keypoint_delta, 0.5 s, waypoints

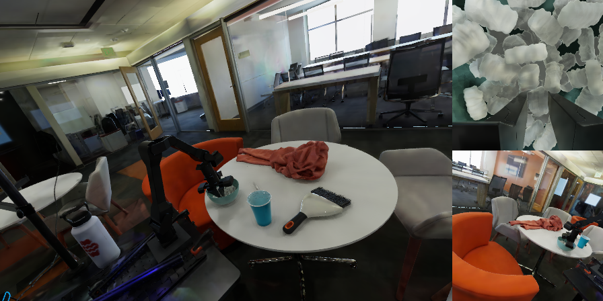R -170 560 779, 17 98 -6, 96 -18 -22, 17. Camera 589, -10 38 92, 97 25 0

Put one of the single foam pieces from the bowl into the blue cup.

R500500500510498498490502502
